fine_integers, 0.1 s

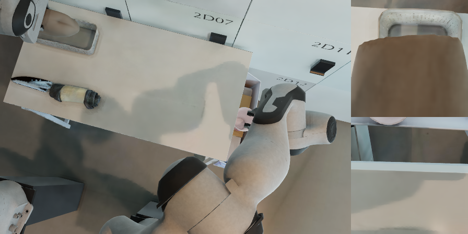R 446 -457 123, 5 63 -77, -100 2 -5, 26. L 592 248 173, -1 0 -100, 100 3 -1, 50. Camera 209 -278 1346, 15 4 -99, 25 -97 0
44569,-45700,12292,-18047,18053,5931,2622,59204,24824,17334,-21849,-22538,95,4991

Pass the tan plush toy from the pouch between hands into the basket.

44276,-46854,4451,-19619,19319,3545,2839,60286,25109,10932,-22109,-22206,17,4378
